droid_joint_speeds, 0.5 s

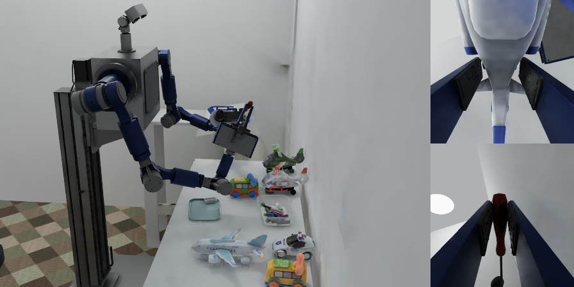R joints -74 99 69 -53 -14 -82 73, 463 -29 372, 34 35 87, 92 6 -39, 17. L joints -92 -76 119 -83 -154 62 -144, 421 108 288, 29 -77 57, 13 -56 -82, 44. Camera 524 -1775 868, -10 93 -34, 99 11 0

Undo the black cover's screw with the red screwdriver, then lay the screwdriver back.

[0.00, 0.01, 0.00, 0.00, 0.00, 0.00, 0.00, 1.00, 0.00, -0.02, -0.03, 0.01, 0.04, 0.02, -0.04, 1.00]
